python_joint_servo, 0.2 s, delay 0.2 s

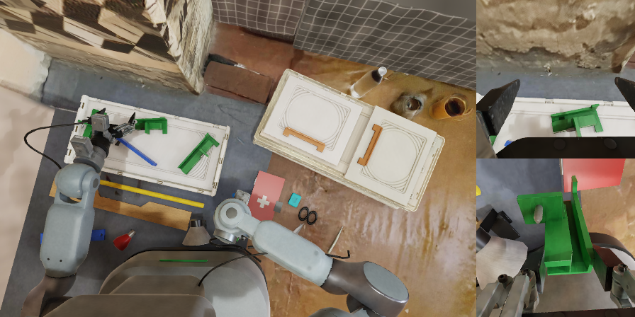R joints -50 39 -30 121 140 -9 87, 122 -167 186, -32 2 -95, -34 -93 10, 45. L joints 70 -74 -24 -102 -13 37 0, 548 219 253, 82 -10 -57, -14 -99 -3, 101. Camera 303 -199 1137, 9 2 -100, 0 -100 -2
right.servo_j([-0.878, 0.680, -0.529, 2.104, 2.450, -0.159, 1.523])
right.gripper.move(0.045)
left.servo_j([1.222, -1.291, -0.423, -1.782, -0.230, 0.639, -0.007])
left.gripper.move(0.101)

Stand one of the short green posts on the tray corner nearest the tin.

right.servo_j([-0.659, 0.786, -0.647, 1.943, 2.603, -0.215, 1.527])
right.gripper.move(0.000)
